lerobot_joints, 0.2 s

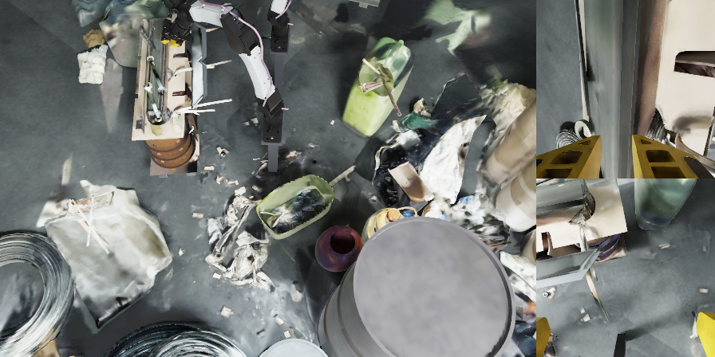R joints -13 77 98 -82 -7 -10, 279 -275 718, 50 0 -87, -1 -100 -1, 94. L joints -36 113 94 -39 -17 50, 433 -21 545, 58 -6 -81, -81 -17 -57, 20. Camera -50 1163 1759, 3 -45 -89, -100 -7 0
{"right_j1.pos": -13.1, "right_j2.pos": 77.0, "right_j3.pos": 98.4, "right_j4.pos": -82.4, "right_j5.pos": -6.8, "right_j6.pos": -10.3, "right_grip.pos": 100, "left_j1.pos": -35.9, "left_j2.pos": 113.2, "left_j3.pos": 93.9, "left_j4.pos": -38.5, "left_j5.pos": -17.0, "left_j6.pos": 50.4, "left_grip.pos": 21}

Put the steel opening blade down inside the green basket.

{"right_j1.pos": -13.1, "right_j2.pos": 77.0, "right_j3.pos": 98.4, "right_j4.pos": -82.4, "right_j5.pos": -6.8, "right_j6.pos": -10.3, "right_grip.pos": 100, "left_j1.pos": -38.9, "left_j2.pos": 113.9, "left_j3.pos": 93.6, "left_j4.pos": -34.6, "left_j5.pos": -28.5, "left_j6.pos": 49.9, "left_grip.pos": 17}
